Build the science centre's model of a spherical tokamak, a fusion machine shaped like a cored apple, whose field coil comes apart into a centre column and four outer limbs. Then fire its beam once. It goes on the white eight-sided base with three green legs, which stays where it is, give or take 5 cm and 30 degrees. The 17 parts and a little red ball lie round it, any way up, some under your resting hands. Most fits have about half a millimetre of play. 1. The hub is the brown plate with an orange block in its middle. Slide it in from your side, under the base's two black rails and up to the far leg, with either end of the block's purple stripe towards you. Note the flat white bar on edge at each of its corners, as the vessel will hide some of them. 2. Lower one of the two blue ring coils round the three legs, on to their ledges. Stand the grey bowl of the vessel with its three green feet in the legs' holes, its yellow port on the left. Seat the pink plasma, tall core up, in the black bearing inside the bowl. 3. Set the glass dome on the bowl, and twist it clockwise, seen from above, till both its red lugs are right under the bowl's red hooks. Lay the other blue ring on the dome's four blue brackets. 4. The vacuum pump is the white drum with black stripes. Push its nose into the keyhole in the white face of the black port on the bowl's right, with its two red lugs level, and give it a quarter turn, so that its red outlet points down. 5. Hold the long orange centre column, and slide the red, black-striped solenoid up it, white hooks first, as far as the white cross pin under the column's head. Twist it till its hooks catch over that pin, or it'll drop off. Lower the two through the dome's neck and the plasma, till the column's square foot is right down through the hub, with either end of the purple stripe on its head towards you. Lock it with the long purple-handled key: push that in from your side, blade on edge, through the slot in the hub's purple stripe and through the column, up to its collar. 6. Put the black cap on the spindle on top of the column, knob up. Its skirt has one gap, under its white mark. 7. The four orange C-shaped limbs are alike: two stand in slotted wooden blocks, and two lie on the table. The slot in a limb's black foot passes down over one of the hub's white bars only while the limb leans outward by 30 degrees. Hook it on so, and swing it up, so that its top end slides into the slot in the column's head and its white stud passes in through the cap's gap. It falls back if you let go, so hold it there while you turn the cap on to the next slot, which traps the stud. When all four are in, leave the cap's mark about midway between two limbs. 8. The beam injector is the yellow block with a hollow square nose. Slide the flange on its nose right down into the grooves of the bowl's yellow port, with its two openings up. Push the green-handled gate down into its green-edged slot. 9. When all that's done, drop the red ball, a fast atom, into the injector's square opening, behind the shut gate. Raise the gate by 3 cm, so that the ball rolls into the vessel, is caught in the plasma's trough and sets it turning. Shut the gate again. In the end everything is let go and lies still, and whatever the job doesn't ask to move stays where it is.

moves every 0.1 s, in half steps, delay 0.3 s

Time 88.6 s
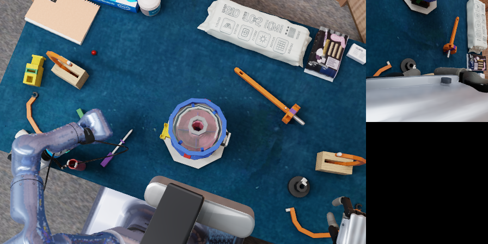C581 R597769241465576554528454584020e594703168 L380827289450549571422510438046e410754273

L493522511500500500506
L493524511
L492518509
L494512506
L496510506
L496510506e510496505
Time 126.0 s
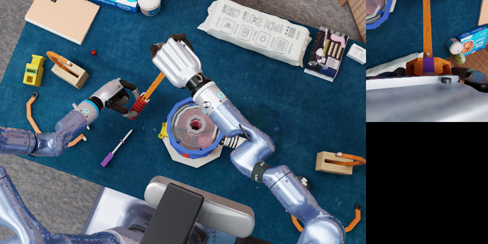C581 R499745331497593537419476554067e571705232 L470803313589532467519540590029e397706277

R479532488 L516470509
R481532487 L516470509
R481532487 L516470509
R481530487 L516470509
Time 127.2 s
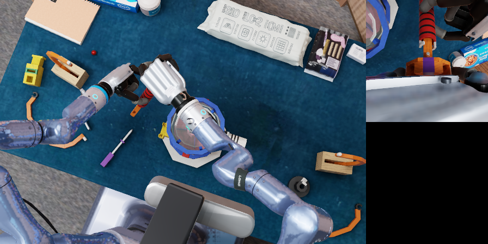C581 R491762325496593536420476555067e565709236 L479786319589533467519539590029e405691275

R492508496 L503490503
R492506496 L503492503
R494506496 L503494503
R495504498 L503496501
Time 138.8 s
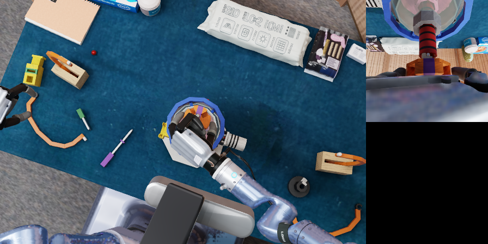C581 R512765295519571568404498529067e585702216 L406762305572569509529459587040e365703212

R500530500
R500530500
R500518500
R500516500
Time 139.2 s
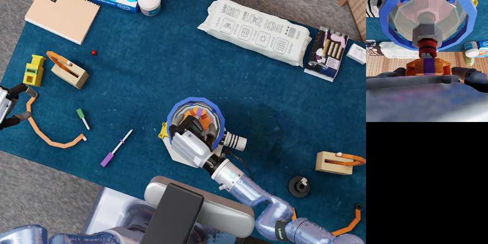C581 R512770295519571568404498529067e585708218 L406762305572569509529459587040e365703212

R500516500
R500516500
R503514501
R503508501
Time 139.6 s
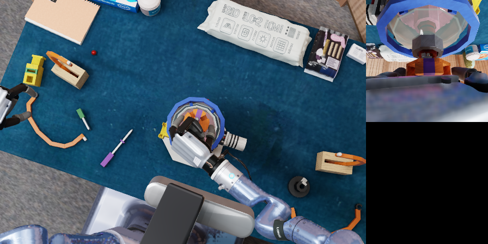C581 R512775295519571568404498529067e586712219 L406762305572569509529459587040e365703212

R500508500
R500512500
R500508500
R500504500
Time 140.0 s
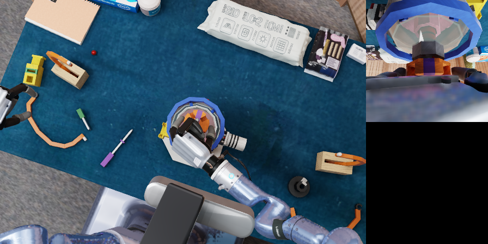C581 R512778295519571568404498529067e586714219 L406762305572569509529459587040e365703212

R500504500
R500504500
R499504498
R499504498
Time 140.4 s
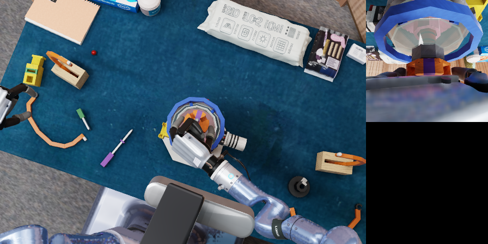C581 R512779295519570568404497529067e586716220 L406762305572569509529459587040e365703212

R499504498
R499504498
R499504498
R499504498
R499504498
R499504498
R499504498
R499504498
R499504498
R499504498
R499504498500500500518 L503496497503504501486
R499504498500500500518 L506494494504508505486
R499498492497500499514 L514486487510516511495
R499490490499500498505 L519480481514524516500
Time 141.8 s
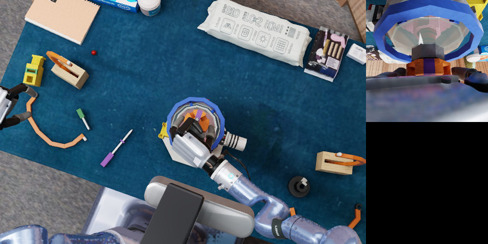C581 R512779296519570569404497529067e586716220 L406762305572569509529459586040e365703212

R495474479 L524474477517532520500
R493464467 L525470475520536523500
R528468457497512516500 L527468474522536522500
R562478452494524532500 L528466476524536521500
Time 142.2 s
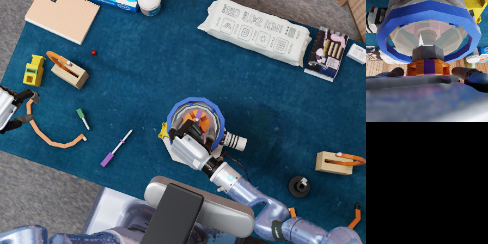C581 R511777293519570568404498529073e587715217 L411759301565576503548456576032e366700214

R581486453493528536500 L530466475523538524500
R582484455494528538500 L530464475523538524500
R586484456495528535500 L530464475525538523500
R586486454495528535500 L531466475522538522500
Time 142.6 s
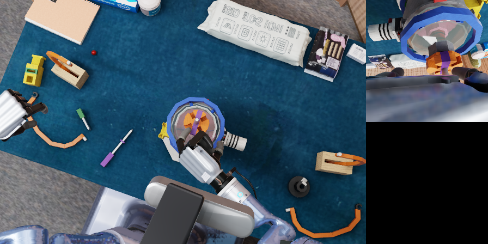C581 R519773284515575564409485539073e592714209 L416754295554584499570456556032e366697217

R584486455495528535500 L531464475522538522500
R584486455495528535500 L531464475525538523500
R586484454495528535500 L533466472523538524500
R586486454495530535500 L533466472522538522500
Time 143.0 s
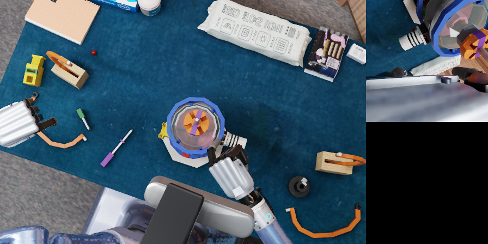C581 R536770275505582557426465558073e597716193 L422748289538592500589463528032e369691221

R586486454497530535500 L533466472522538522500
R586488454495528535500 L533468472522538522500e537452521
R588490455495528534500 L535468471522540522500
R590492455494530532500 L532468470520538523500
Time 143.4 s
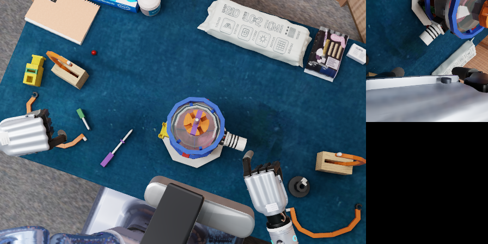C581 R553768265493584553452450572073e598714180 L428742283523597507597477498032e374684225

R590496453495530534500 L532468470521538525500
R588498453493530534500 L533470468521540525500
R590504453492530532500 L533482468520540523500
R590508453494528532500 L534492469520538523500
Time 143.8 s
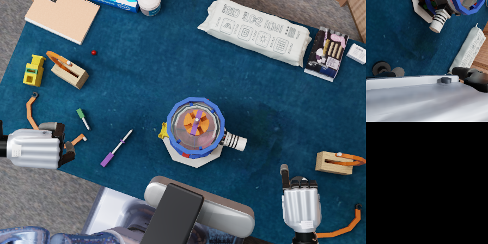C581 R570766255480583552483445581073e596710170 L434736278510598518595496469032e383674228

R581510458493526530500 L524544477511526515500
R572510463494524525500 L508596480499510509500e398562486
R550508474496516514500 L516602505510506499500e405574505
R532506483496510508500 L512608498
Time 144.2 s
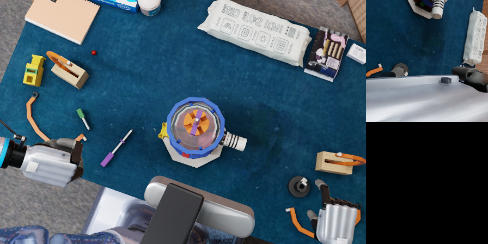C581 R587767246468578553514449585073e594705165 L440735272500595531582518446032e396665232

R515500493499504504500 L506614498
R507500496 L506612498
L505612496e488544557
L500616494
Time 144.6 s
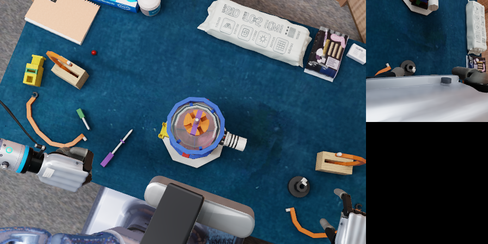C581 R596769241464576555529453584073e593703164 L441757271499594534580521444032e379679233

L496618493494498502500
L497618497
L495618498
L493618498
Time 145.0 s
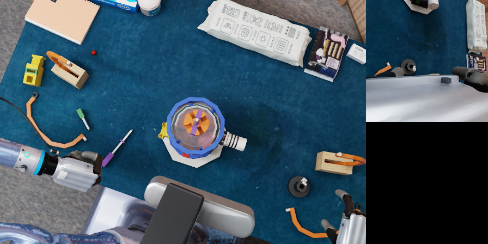C581 R597769241464576555529453584073e593703164 L442783271501594535580520443032e373693245

L493618498
L494618500
L494606500
L492594503
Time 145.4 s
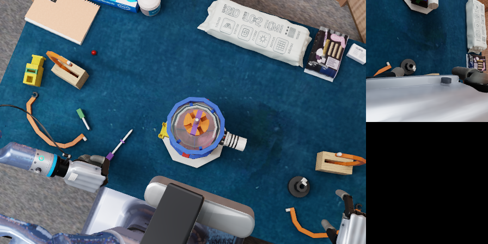C581 R597769241464576555529453584073e593703164 L442804271501594534580520443032e373707254

L492564503e522546526
L494540502e521524525
L494520496
L497506497
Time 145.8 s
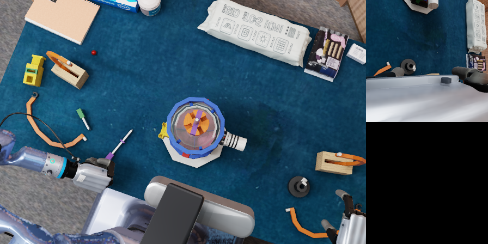C581 R597769241464576555529453584073e593703164 L442824271500594534580520443032e374724259

hold
hold
hold
L499512504
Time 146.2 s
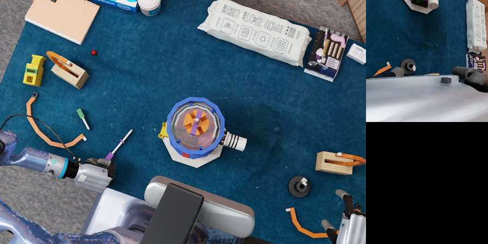C581 R597769241464576555529453584073e593703164 L441828271500594533580520443032e377727262

L499524509
L499526509
L498520507e522512522
L499516504e525506525
L495514498
L497512499
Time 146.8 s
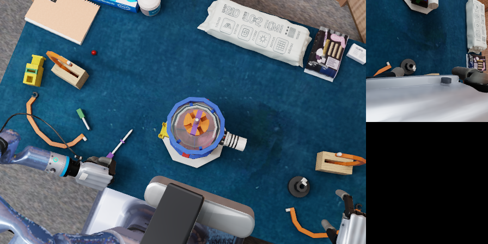C581 R597769241464576555529453584073e593703164 L442831273500594534580520444032e378730263

L499512504
L499512504e520508516
L499512504e521506518
L496508495
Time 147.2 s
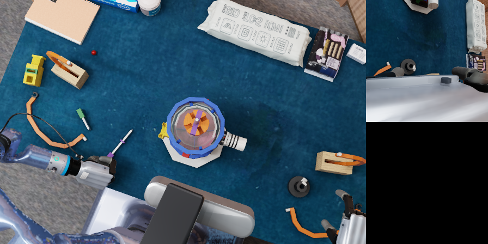C581 R597769241464576555529453584073e593703164 L441834273500594533580520443032e381731266

L497502497
hold
hold
hold
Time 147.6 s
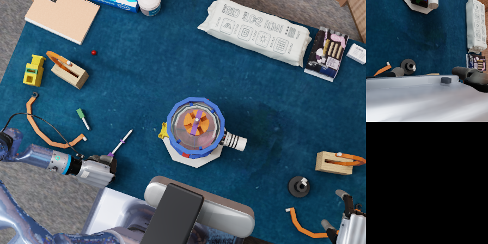C581 R597769241464576555529453584073e593703164 L441836274500594533580520443032e384733268

L500500500498500501470
L500500500498500501470
L500500500500500500490
L500500500500500500490
L500500500500500500490
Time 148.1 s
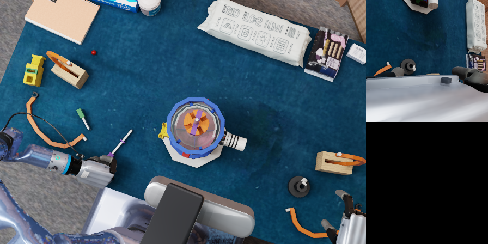C581 R597769241464576555529453584073e593703164 L441836274499595533580520443015e384733268

hold
L500502500
L500504500
L500504500
L500494500
L500484500
L524466483e505462513
L548456467e506452513
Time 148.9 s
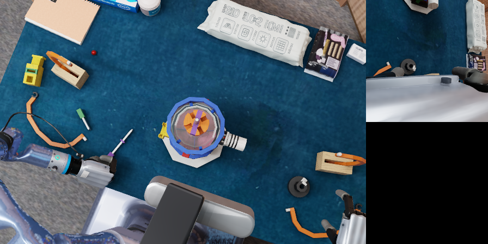C581 R597769241464576555529453584073e593703164 L441836274500594533580520443015e384731269

L573466441
L586478435497504499490
L596484436
L596490440
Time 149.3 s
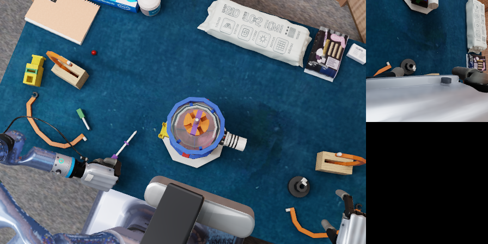C581 R597769241464576555529453584074e593703164 L447830270499594533580521444015e384726270

L595500438
L594508441501502497490
L590512455
L586512468500502500490
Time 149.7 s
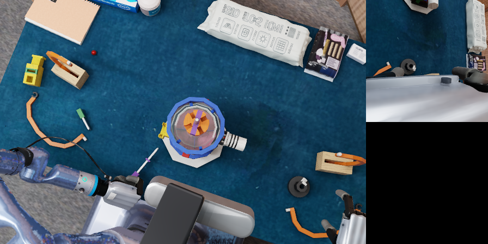C581 R597769241464576555529453584074e593703164 L465828257499594533579521442015e386729270

L559506507
L534498539
L517500543
L513496527
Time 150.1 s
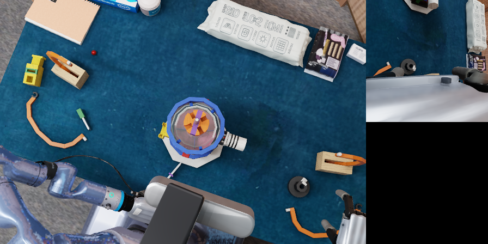C581 R597769241464576555529453584074e593703164 L483831247500595531578520440015e391742270

L509496514
L506496511
L504496507
L504496505
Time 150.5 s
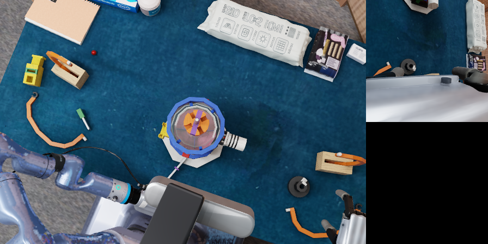C581 R597769241464576555529453584074e593703164 L484831253500595532578521440015e395741273

L504498505
L504498505
L504498505
L503498501
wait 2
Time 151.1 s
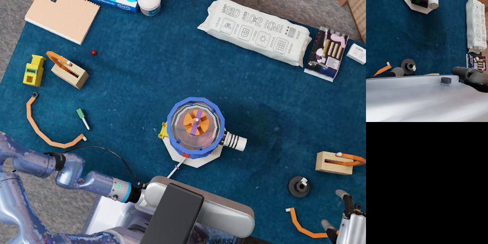C581 R597769241464576555529453584074e593703164 L485831254500594533578521441015e395741274

hold
L504498501500498500490
L507498502500496500490
L515498499500490500490
L519498500502484499490
L525496500500480500490
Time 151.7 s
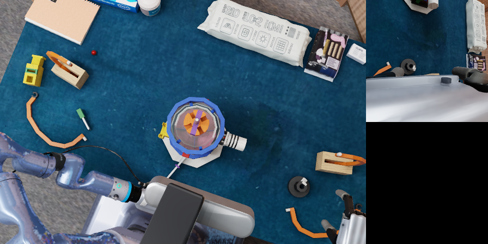C581 R597769241464576555529453584074e593703164 L485831254500594533579521442015e394743272

L527496504500478500490
L530496507500478500490
L528498507500478500490
L529498509500480500490
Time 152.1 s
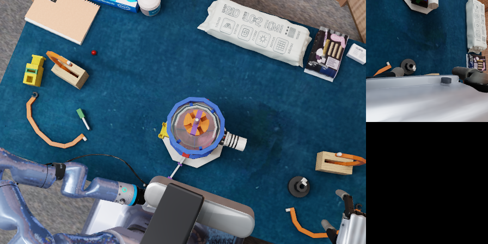C581 R597769241464576555529453584074e593703164 L490831255496594534586521453015e390752263

L526498508498480501490
L527498510500480500490
L527500510500480500490
L517500511500488500490
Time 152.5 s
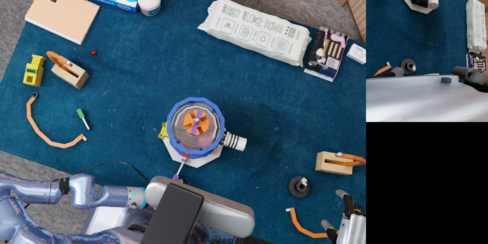C581 R597769241464576555529453584074e593703164 L496830256491594533591521464015e389764250

L507500515
L504502518
L506502517
L506502523
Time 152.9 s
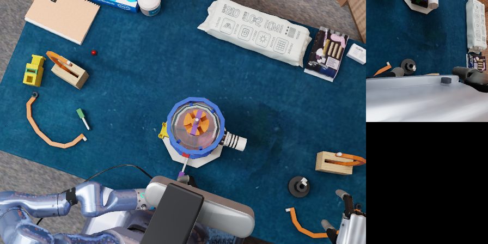C581 R597769241464576555529453584074e593703164 L500830258488594533594521474014e393772240

L508500529
L510498530
L509498527
L506500517
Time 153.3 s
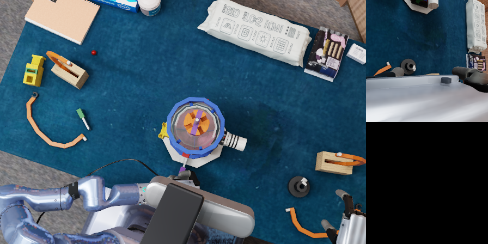C581 R597769241464576555529453584074e593703164 L502830263488594532594521474014e395771245

L505500513
L505500513
L505500515
L504500511
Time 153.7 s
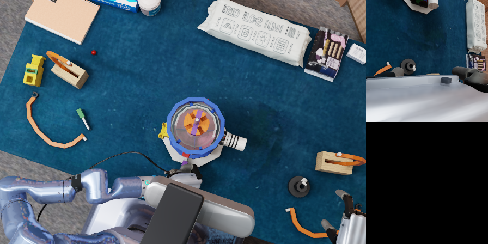C581 R597769241464576555529453584074e593703164 L503830266488594533594521474014e396769249

L504500511
L504500511
L503500509
L502500506e503490516
